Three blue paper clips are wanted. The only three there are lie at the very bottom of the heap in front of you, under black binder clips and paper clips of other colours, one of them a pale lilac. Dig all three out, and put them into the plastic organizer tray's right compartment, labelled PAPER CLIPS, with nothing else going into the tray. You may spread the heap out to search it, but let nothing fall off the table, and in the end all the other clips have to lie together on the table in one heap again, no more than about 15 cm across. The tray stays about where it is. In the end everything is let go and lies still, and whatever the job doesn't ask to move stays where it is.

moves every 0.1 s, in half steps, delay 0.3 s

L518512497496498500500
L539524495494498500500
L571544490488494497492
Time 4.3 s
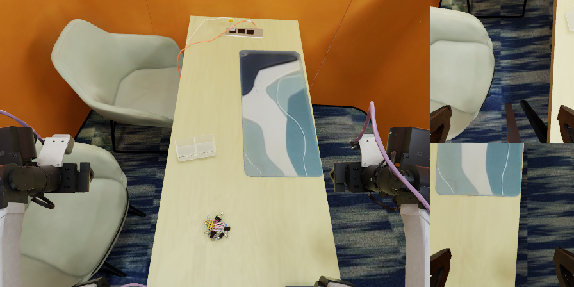C560 R586653314500589546600499503090 L410653313500590544600500500090

L588556485484488497492
L606564481482482497488
L612570481482476497492
L616578481480470496489
L616584485478468498492
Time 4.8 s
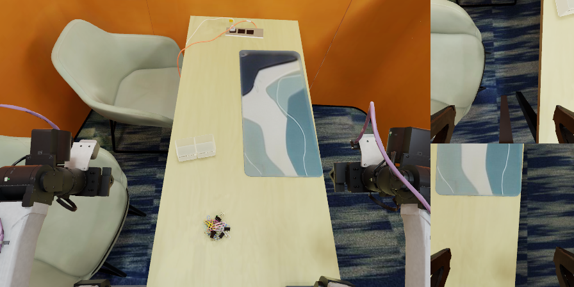C560 R586653314500589546600499503090 L424661312503594535600498495081

L617588490478466498489
L619588490478466498492
L619586488478466498489
L622586486478468500492
L626584486478468500489
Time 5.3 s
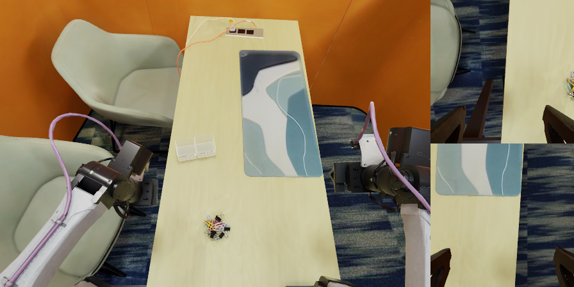C560 R586653314500589546600499503090 L452677307503598520600497501063

L631576489478470496492
L623574492482472495490
L611576491482476495493
L581576493486480497492
L560574497492486497495
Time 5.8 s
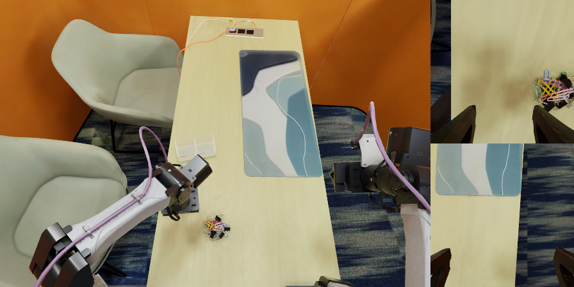C560 R586653314500589546600499503090 L478697304499600505599500513046

L538560499496490498495
L526550502498492498500
L512534499496494500500
L500522494494496503500
L493516489494496505500
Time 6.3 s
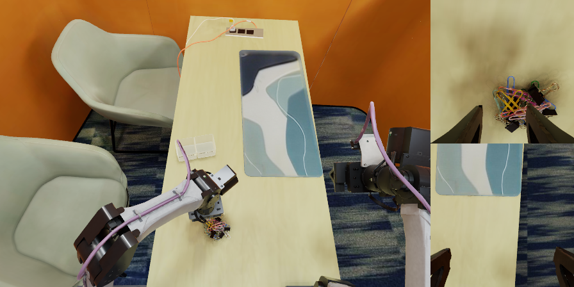C560 R586653314500589546600499503090 L493711303501600500598499520035

L491512487494498505500
L491510489494498505500
L489510489494498505500
L487510487493498507500
L487510487493498507500
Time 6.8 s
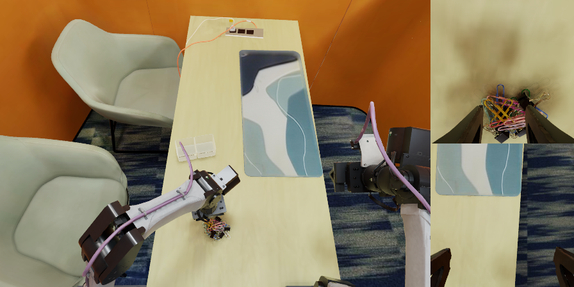C560 R586653314500589546600499503090 L495713305503600501598496521035

L487510487493498507500
L487510487493498507500
L487510487493498507500
L487510487493498507500
L489508489494498505500
L491504491496500504500
L493502493
L495502494
L493502493
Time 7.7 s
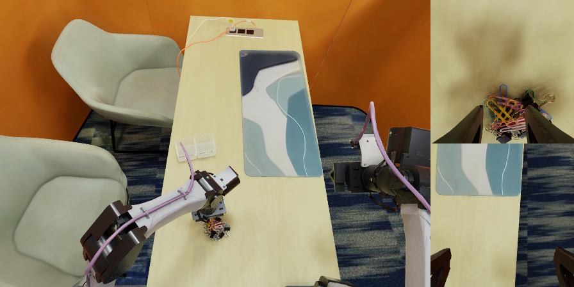C560 R586653314500589546600499503090 L495714304502600499597498522035

L493502493
L493502493
L493502493
L493502493
L495502494
L496500496
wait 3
L504510502500506500494
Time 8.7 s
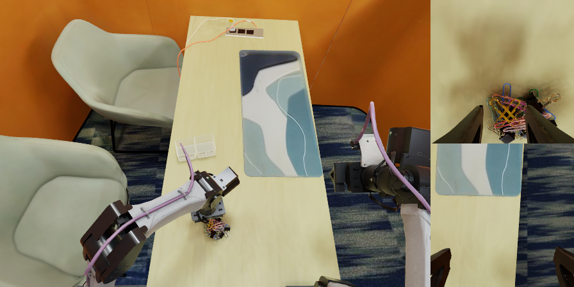C560 R586653314500589546600499503090 L494715303501600498597500522035

L510522505500510498494
L510534505500510498490
L510542505500510498493
L509540507502508498500
L511534507502506496500
L509530507502504496500
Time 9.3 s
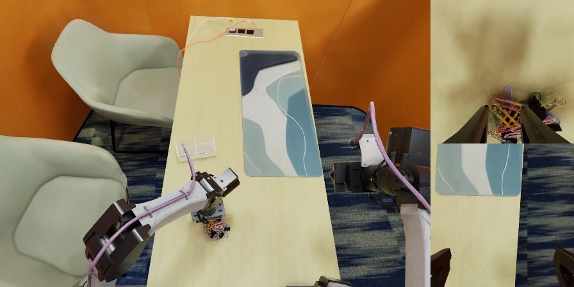C560 R586653314500589546600499503090 L494718303500600497598501520025

L508530505
L506524504
L506518502
L506510504502500498500
L506506504502498498500
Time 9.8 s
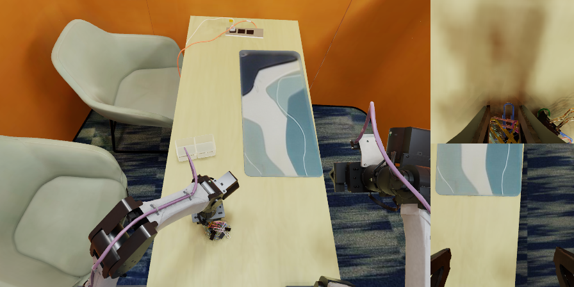C560 R586653314500589546600499503090 L494723303500600497598501518023

L506506504
L506508504
L506508504
L506508504
L506508504
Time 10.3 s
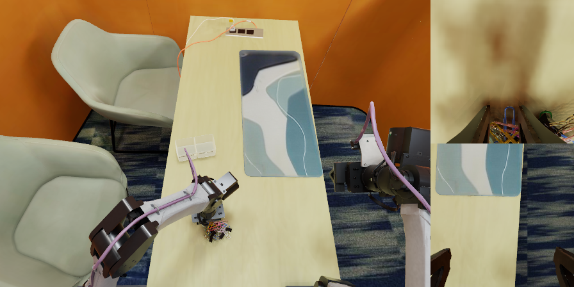C560 R586653314500589546600499503090 L494724303500600497598501518023

L506506504
L506506504
L506508504
L506506504
L506506504
L506506504
L506508504
L506506504
L504506502
L504506502
L504506502
L510500505
L517494507502500498500
L512504505
L504514504
L502514502502500498484
L500512500500500500484
L494512502500500502493
L494512500
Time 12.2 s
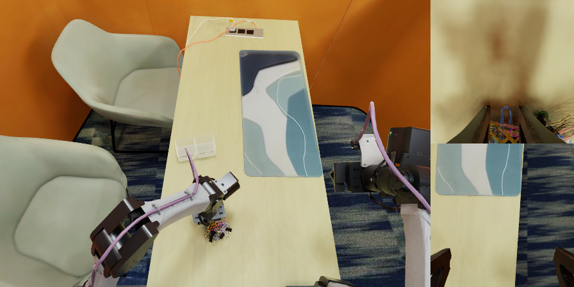C560 R586653314500589546600499503090 L495724303501600497598500519018

L494512500
L494512498
L496500502
L496490506
L492484521
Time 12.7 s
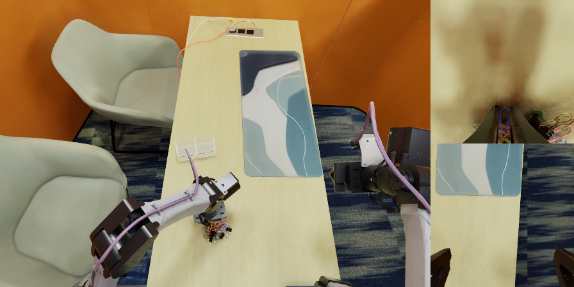C560 R586653314500589546600499503090 L496724303502600498598499518009

L489480535
L488478553
L485476561
L488464551
L489452537
L490434527502506500500
L490422523502506500500
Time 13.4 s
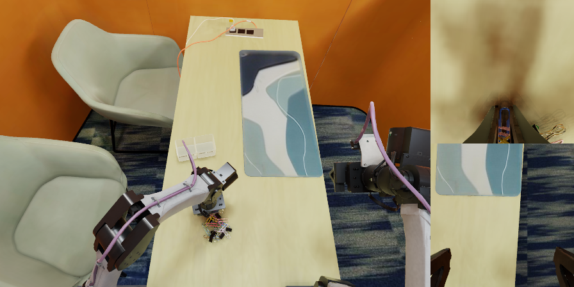C560 R586653314500589546600499503090 L495723311502600498598499520009

L489448509500504502500
L490470499500502502500
L491484493
L492484495
L492482497
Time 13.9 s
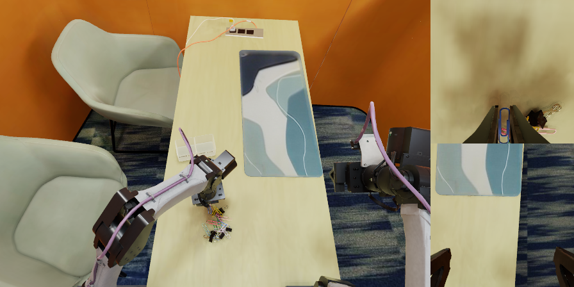C560 R586653314500589546600499503090 L494716315502600498598499519009

L494480500
L494480500
L494480498
L494480498
L494480498
L496480500
L496480500
L496480500
L496480500
L496480500
L496480502
L498480502
L498480502
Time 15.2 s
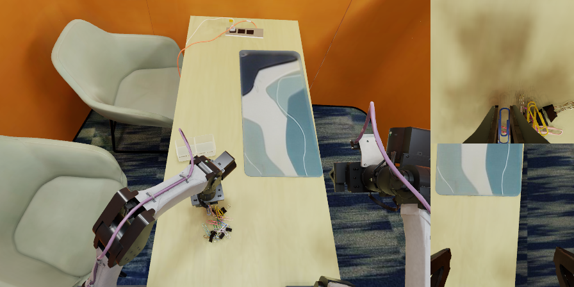C560 R586653314500589546600499503090 L494716314501600497598500519009

L498480502
L500480502
L489484517
L479488534
L476474546506508497500
L479460555510514495500
L493424560519532493500
L503392564525546490500
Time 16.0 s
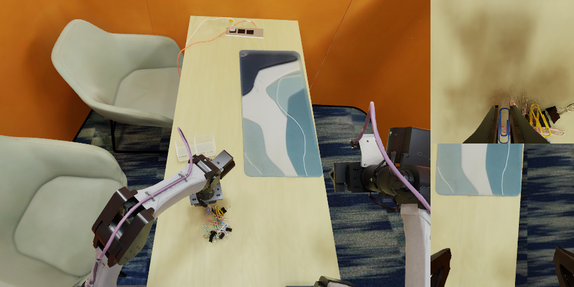C560 R586653314500589546600499503090 L492716316500600496598500519009

L507372585535560489500
L504364601541570489500
L501390631547576494500
L502420651548580498500
L505458661548578504500
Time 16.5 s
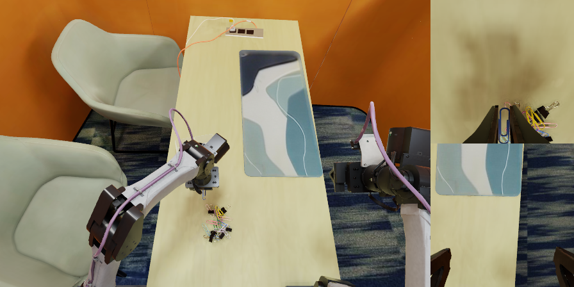C560 R586653314500589546600499503090 L492705327506600505600494497009

L507496663545576510500
L510522645537564511500
L513522630534552507500
L516514604526536502500
L515510582520522500500
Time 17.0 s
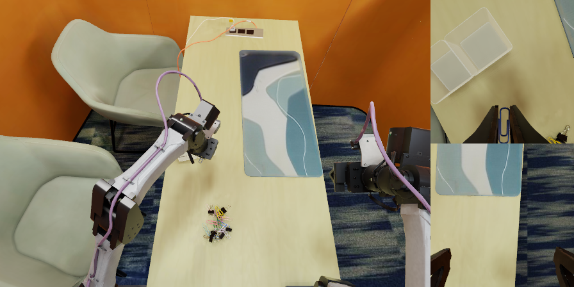C560 R586653314500589546600499503090 L492693354516595526589498455009

L512502553514514497500
L508500531508508497500
L503496518506506497500
L505494518506504497500
L505494518504502496500
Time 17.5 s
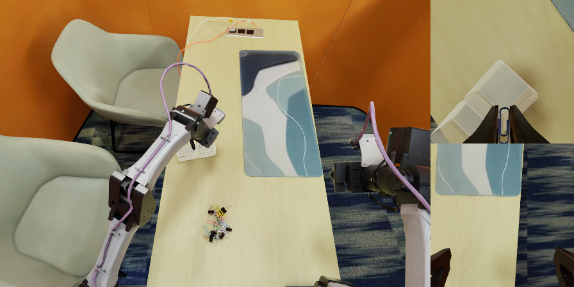C560 R586653314500589546600499503090 L493698369518593533580507440009

L505494518504502496500
L505496518504502496500
L503500514504502496500
L503500514504500496500
L503500514504500496500
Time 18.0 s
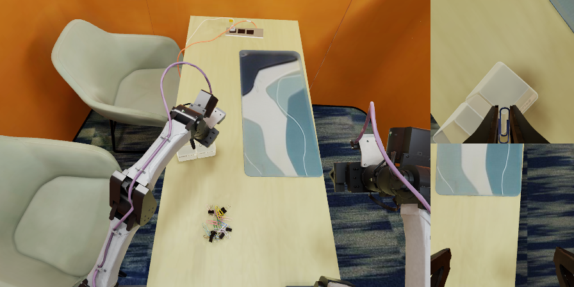C560 R586653314500589546600499503090 L493697370518592534579507439009

L503500514504500496500
L503500514504500496500
L503500516504500496500
L503500514504500496500
L503500514504500496500
L503500514504500496500
L503500514504500496500
L499524518
L495546518500502498500
L496550524
L503530536504502496500
L508542529502502496500
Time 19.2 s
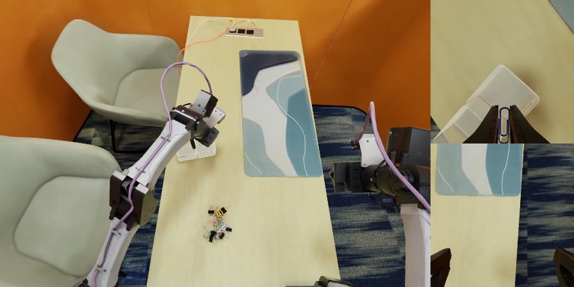C560 R586653314500589546600499503090 L493700370518592534579507439009

L505556512498502500500
L504558502496502502500
L502560498494502503500
L502550498494502502500
L502540500
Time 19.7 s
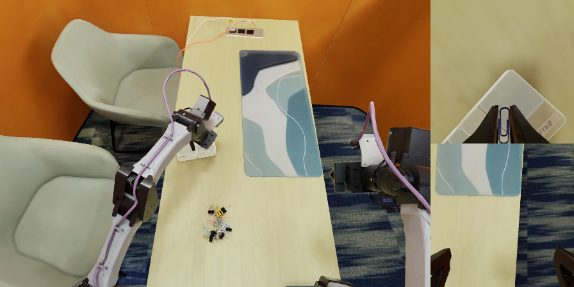C560 R586653314500589546600499503090 L492709373517593532579507439009

L502524500498502500509
L504514502500502500509
L504512502500502500507
L502512500
L502512500
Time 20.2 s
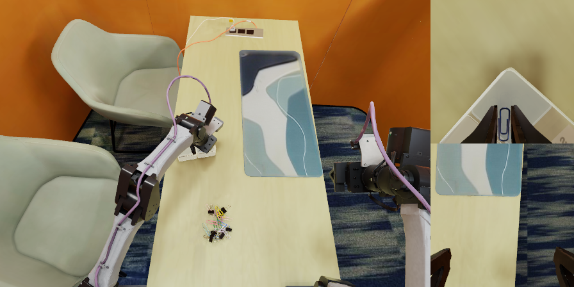C560 R586653314500589546600499503090 L492716373516594530579506439014

L502512500
L504470500504502496500
L504428504508502495500
L504406496511500493500
L505380490513500493500
L508368471514508499500
L514370451512516505500
